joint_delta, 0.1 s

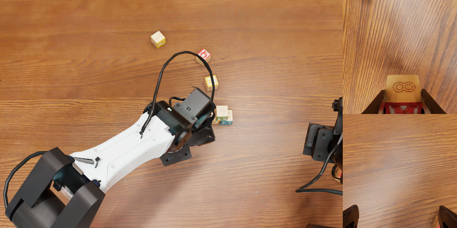R joints -9 50 38 -45 -1 0, 239 -288 155, 56 -9 -82, -15 -99 0, 72. L joints -43 99 61 -47 -8 29, 245 50 65, 15 3 -99, -94 -30 -15, 30. Camera 12 33 907, 35 2 -94, -1 -100 -2

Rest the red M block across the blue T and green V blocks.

L464434458558482359486
